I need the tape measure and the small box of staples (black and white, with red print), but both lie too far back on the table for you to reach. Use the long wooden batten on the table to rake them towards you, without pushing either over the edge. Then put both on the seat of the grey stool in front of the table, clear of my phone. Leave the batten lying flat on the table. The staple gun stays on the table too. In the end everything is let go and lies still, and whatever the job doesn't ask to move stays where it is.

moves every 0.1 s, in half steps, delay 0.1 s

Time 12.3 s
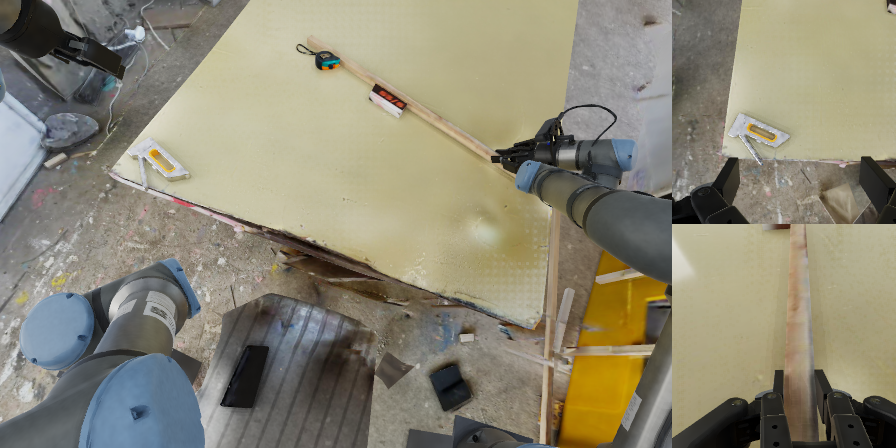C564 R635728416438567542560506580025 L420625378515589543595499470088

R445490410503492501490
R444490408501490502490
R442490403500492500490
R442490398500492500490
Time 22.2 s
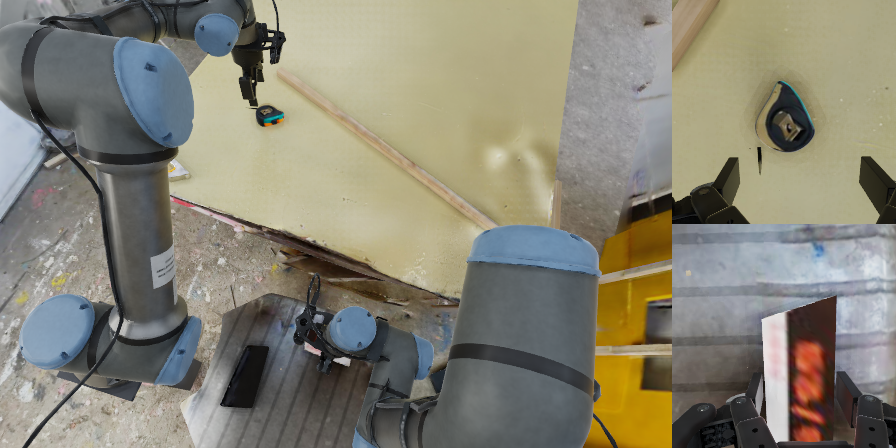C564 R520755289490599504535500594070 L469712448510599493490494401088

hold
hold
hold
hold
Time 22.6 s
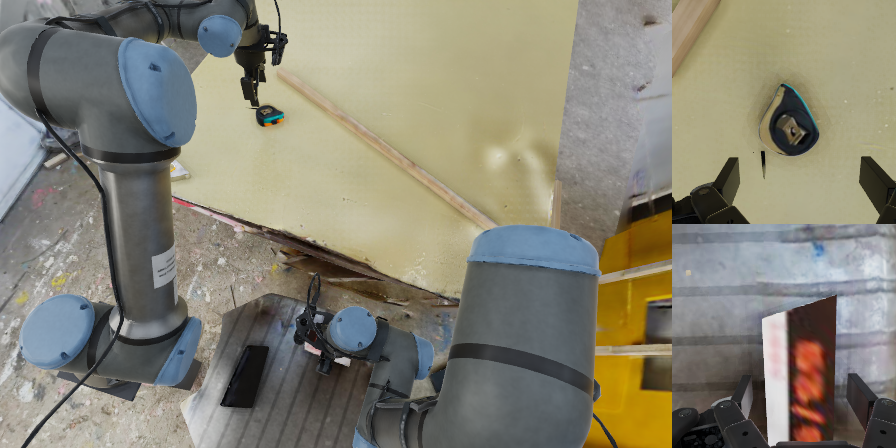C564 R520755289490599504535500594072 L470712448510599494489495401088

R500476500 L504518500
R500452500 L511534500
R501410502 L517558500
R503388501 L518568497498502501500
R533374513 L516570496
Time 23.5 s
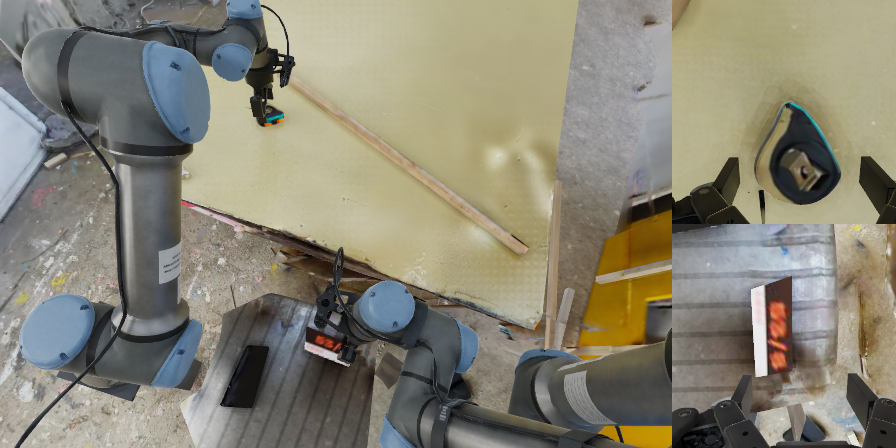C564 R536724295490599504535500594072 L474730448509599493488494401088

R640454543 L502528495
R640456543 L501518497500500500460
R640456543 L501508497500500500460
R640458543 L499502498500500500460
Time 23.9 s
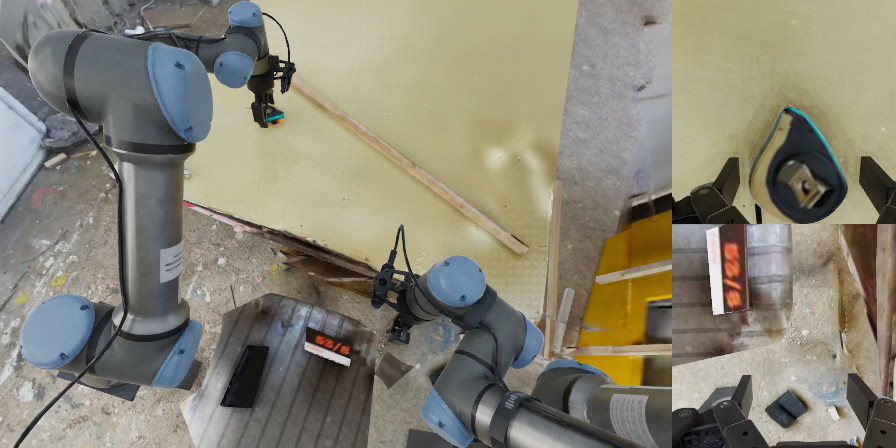C564 R562716302491599504535500594072 L474733447509599493488494401074

R638456544 L499502498500500500460
R626458540 L499502498500500500460
R614462537 L499502498500500500460
R581472526 L499502498500500500460
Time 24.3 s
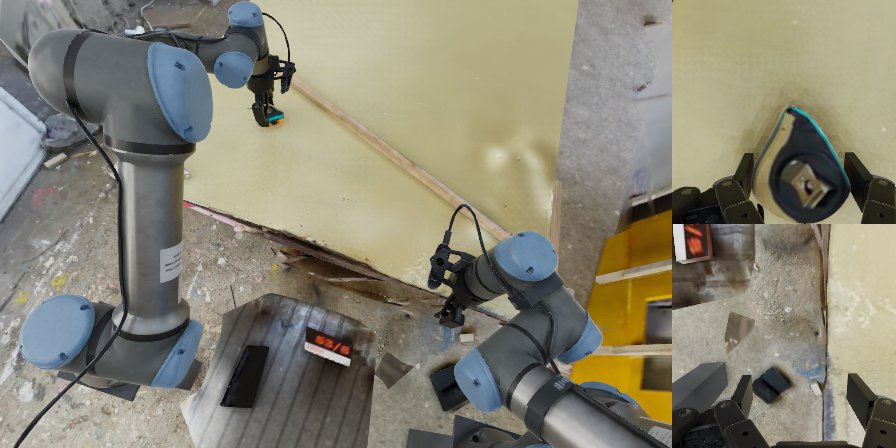C564 R585709310490599504535500594072 L474733448509599493488494401069

R559480519
R527490509
R513494506
hold
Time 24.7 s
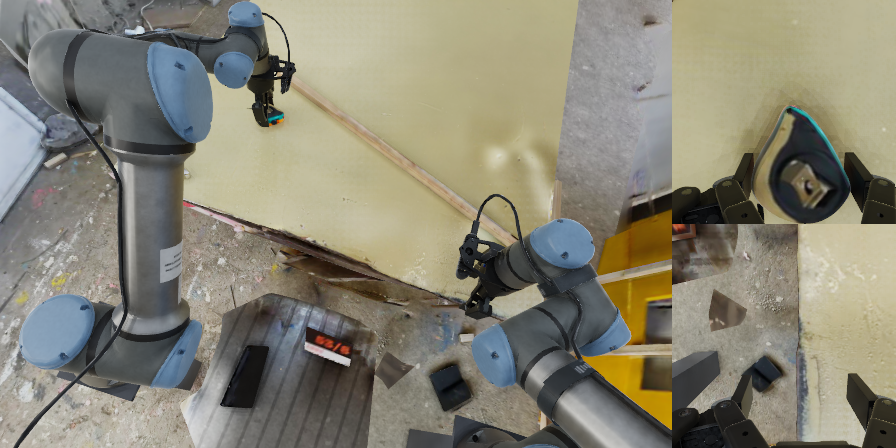C564 R593707312490599504535500594072 L474733448509599493488495401069

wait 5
L500478496
L500454494
L502410484
L507384480
L517384439502504499490
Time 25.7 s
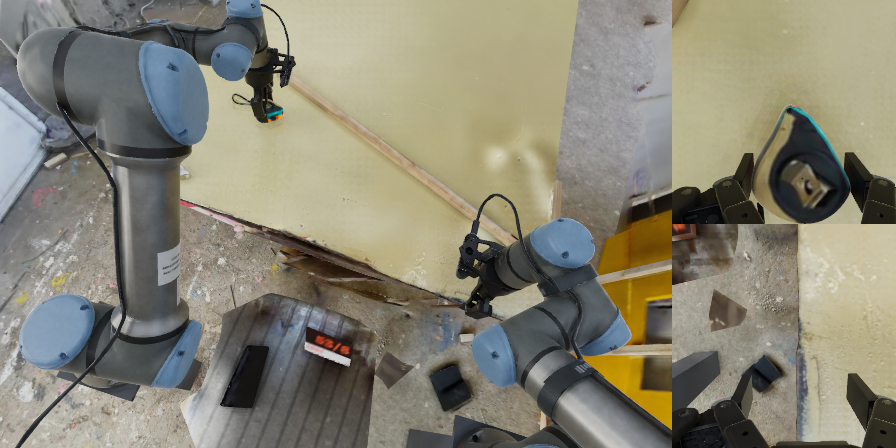C564 R593707312490599504535500594072 L474721445509599493488494401069

L524404404502506499490
L530442365502510499490
L534466357502510499490
L534490349502512499490
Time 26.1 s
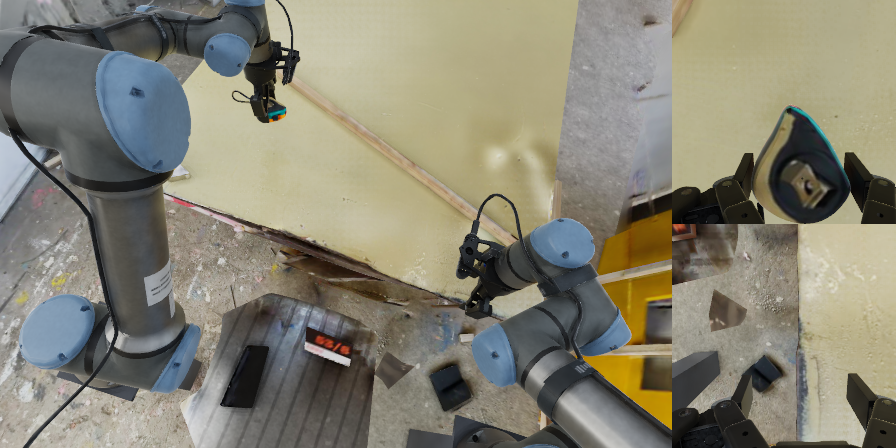C564 R593707312490599504535500594072 L479708425509599493483495402069

L534494349502512499490
L534496349502512499490
L535494350502510499490
L535494350502510499490
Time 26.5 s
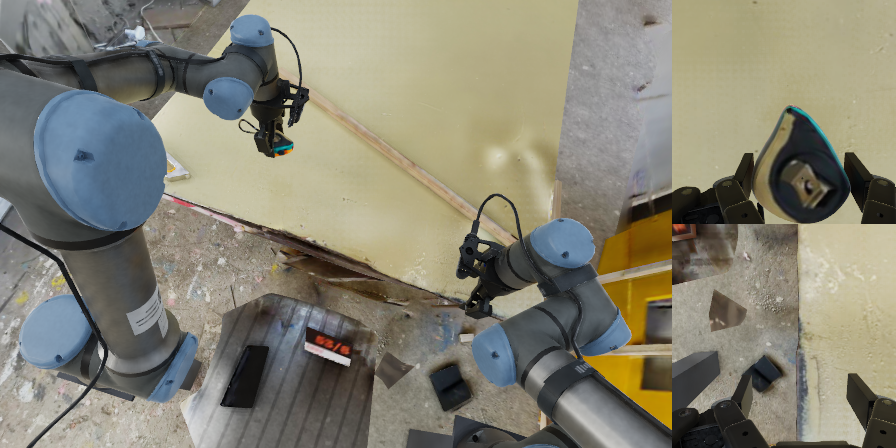C564 R593707312490599504535500594072 L485708397509599493476496403068

L535496350502510499490
L534496349500512500490
L534496349502512499490
L534496349502512499490
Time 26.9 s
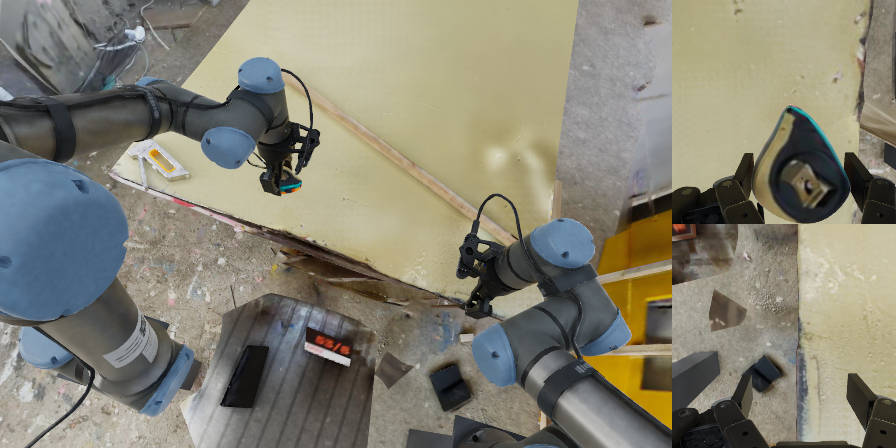C564 R593707312490599504535500594072 L491707370508599493469496405069

L534498349502510499490
L534496349500512500490
L534496349502512499490
L534496349502512499490
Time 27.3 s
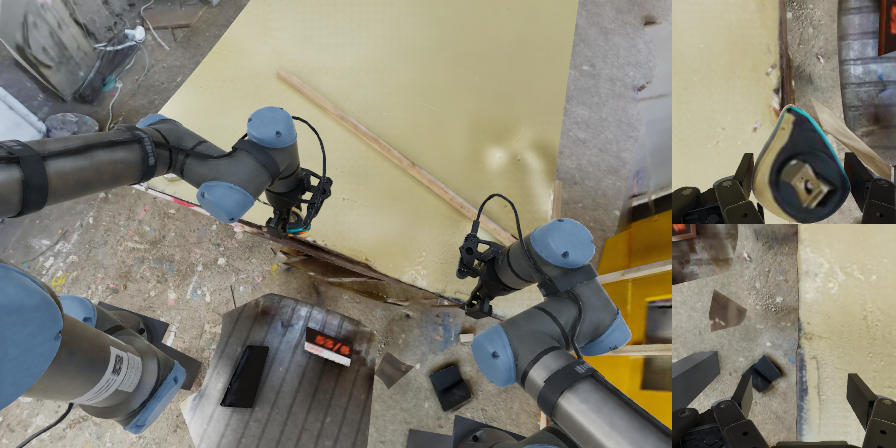C564 R593707312490599504535500594072 L498707343508599493462497408069

L534498349502510499490
L533498351502510499490
L533498349501512497490
L534498349501512497490
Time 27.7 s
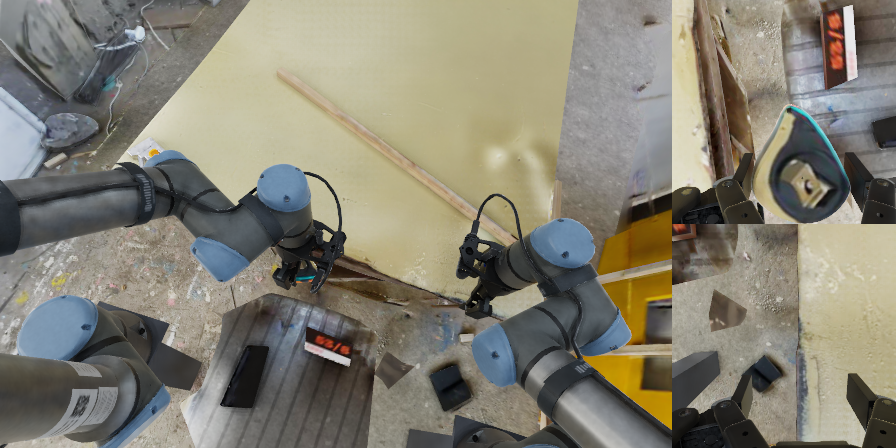C564 R593707312490599504535500594072 L504707315508599494456498410069

L534498349499512498490
L534498349502510499490
L533496349502510499490
L533498349502512499490
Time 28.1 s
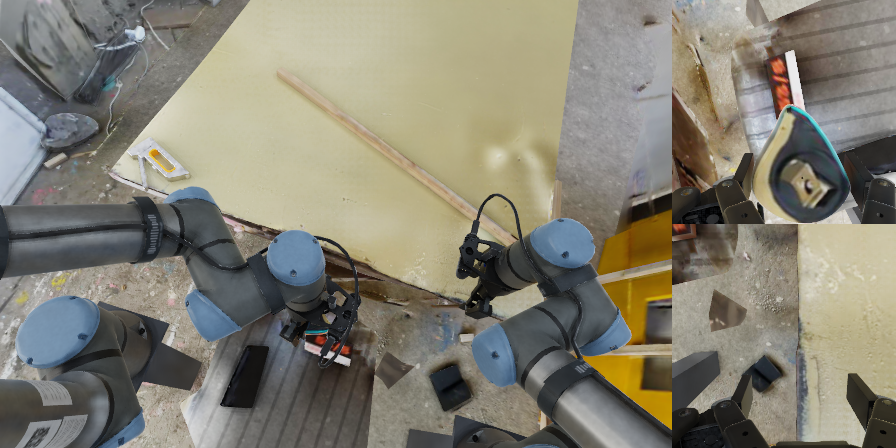C564 R593707312490599504535500594072 L510706288508599494449499414069

L535498350500512500490
L533514351500512500490
L535526355502510499490
L529566372501508497490
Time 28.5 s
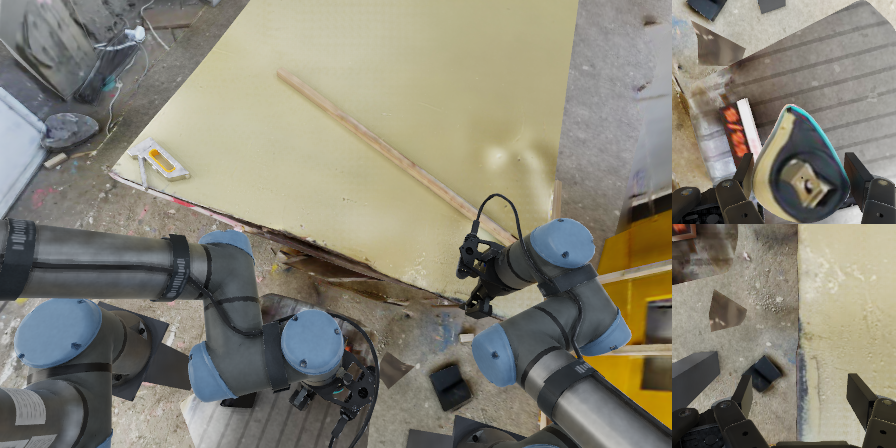C564 R593707312490599504535500594072 L516708261508599493443499418069

L527592390501506497490
L514628428
L509642451
L503646475
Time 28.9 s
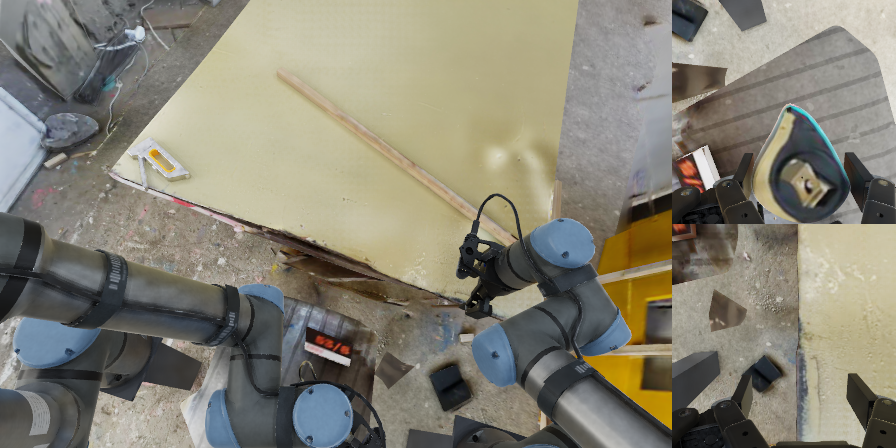C564 R593707312490599504535500594072 L520728246509599494441500420069

L503640480
L499612487
L499588492
L499556496
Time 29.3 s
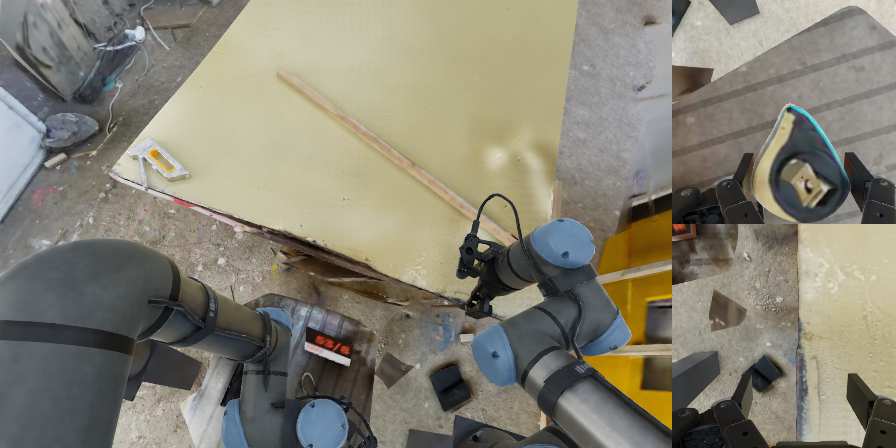C564 R593707312490599504535500594072 L520750243509599494441500420069

L499544498
L500520500500502500520
L500510500500502500520
L500500500500500500520
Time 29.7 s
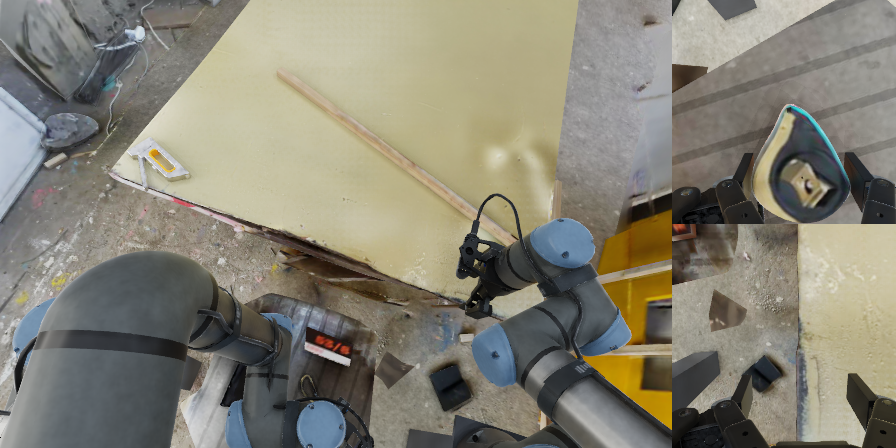C564 R593707312490599504535500594072 L520755243508599494440500420072

L500500500500500500516
hold
hold
hold
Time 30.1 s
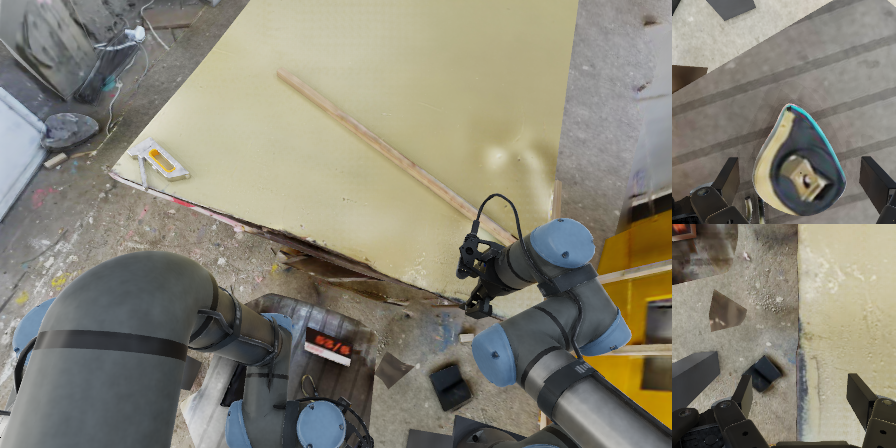C564 R593707312490599504535500594072 L520755243508599494440500420088

L500480500
L502458499
L503424501
L502408499
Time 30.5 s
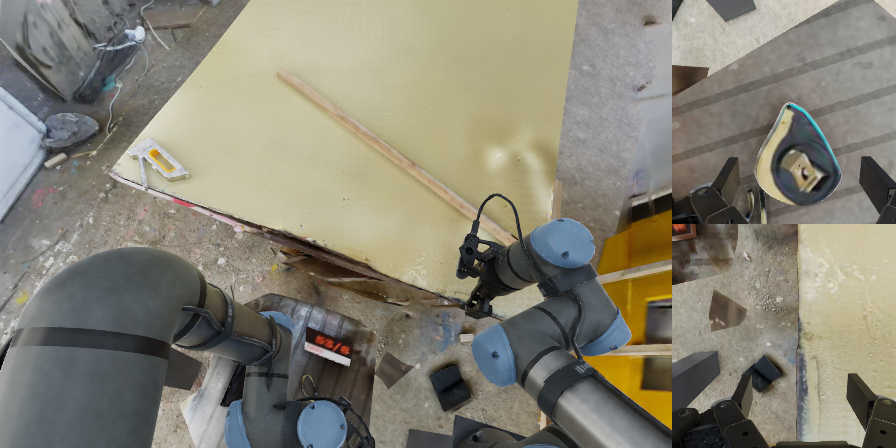C564 R593707312490599504535500594072 L520749243508599494440500420088

L503384501
L502374499
L503382501
L500398500
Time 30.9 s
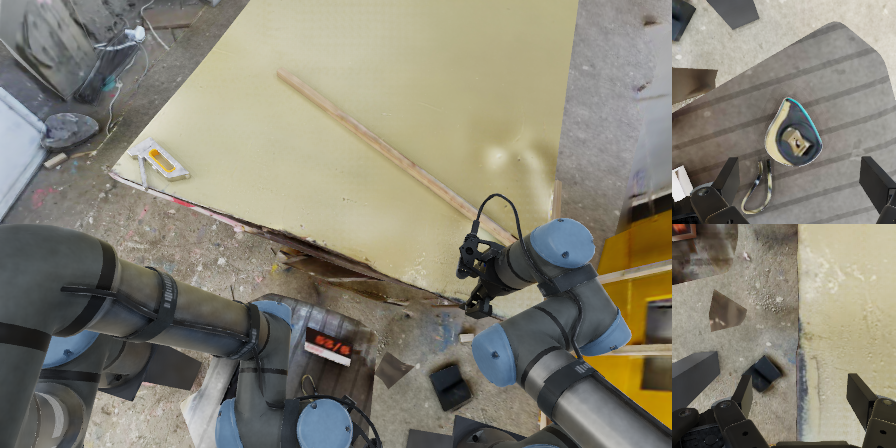C564 R593707312490599504535500594072 L520728243508599494440500420088

L500428500
L500444500
L503474501
L503486501
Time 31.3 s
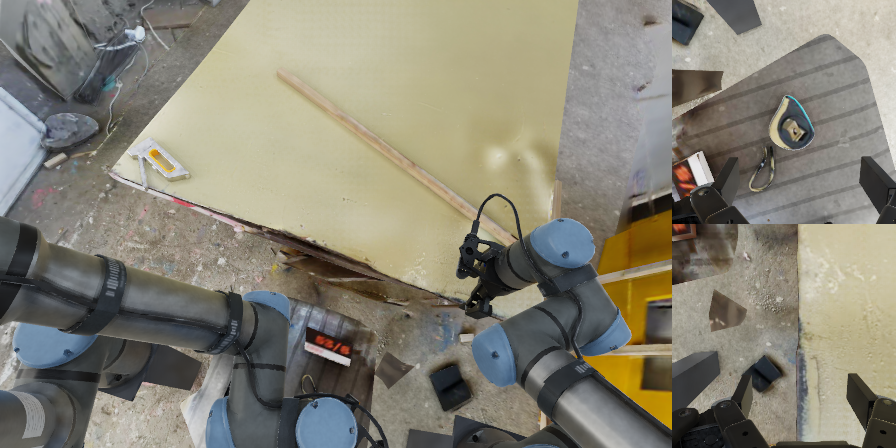C564 R593707312490599504535500594072 L520718243508599494440500420088

hold
hold
hold
hold
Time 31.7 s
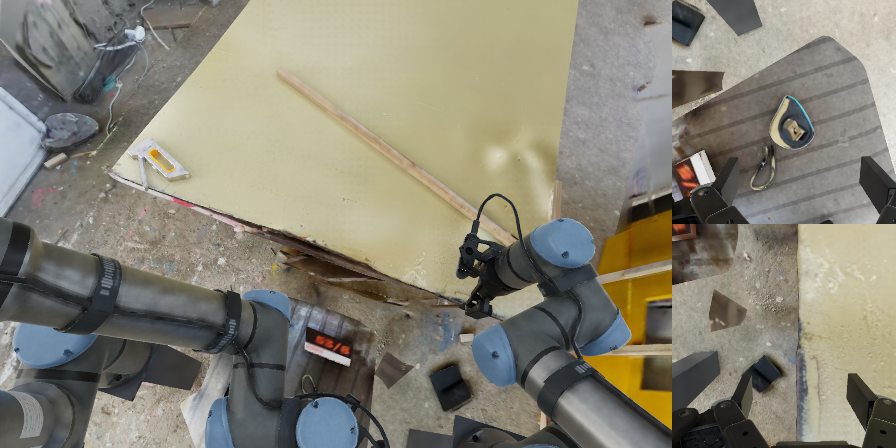C564 R593707312490599504535500594072 L520718243508599494440500420088

hold
hold
hold
hold
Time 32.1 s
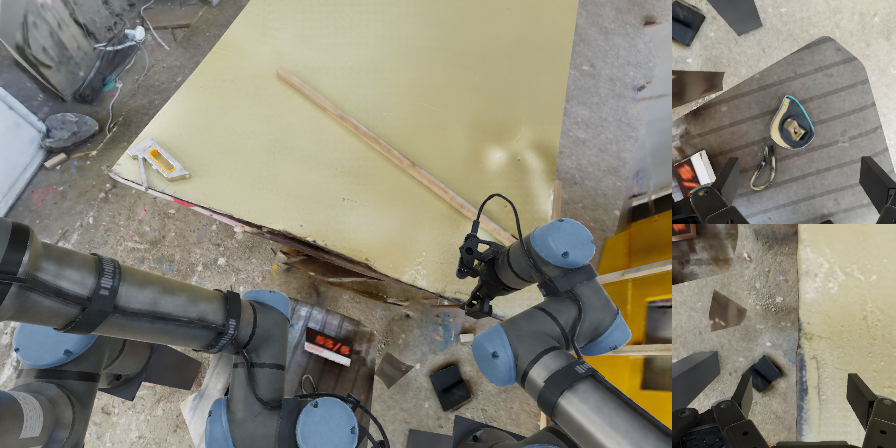C564 R593707312490599504535500594072 L520717243508599494440500420088

hold
hold
hold
hold
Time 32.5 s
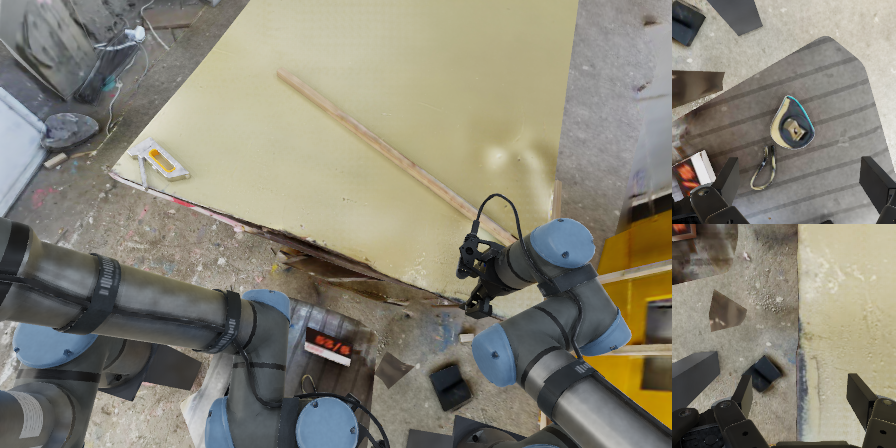C564 R593707312490599504535500594072 L520717243508599494440500420088

done
